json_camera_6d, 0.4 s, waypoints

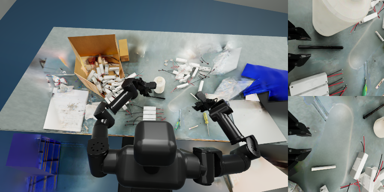R 418 81 1218, -30 7 95, 70 -67 26, 30. L 49 -14 1251, 50 40 77, -18 92 -36, 33. Camera 1213, 1 -36 -93
{"right": {"position": [0.418, 0.081, 1.218], "rotation": [-0.652, -0.742, -0.153, 0.697, -0.667, 0.265], "gripper": 0.030}, "left": {"position": [0.049, -0.014, 1.251], "rotation": [0.850, -0.043, -0.525, -0.176, 0.917, -0.359], "gripper": 0.033}}

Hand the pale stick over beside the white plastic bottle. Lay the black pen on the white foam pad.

{"right": {"position": [0.438, 0.005, 1.252], "rotation": [-0.652, -0.742, -0.154, 0.696, -0.667, 0.266], "gripper": 0.030}, "left": {"position": [0.066, -0.003, 1.271], "rotation": [0.858, -0.039, -0.512, -0.170, 0.920, -0.354], "gripper": 0.032}}
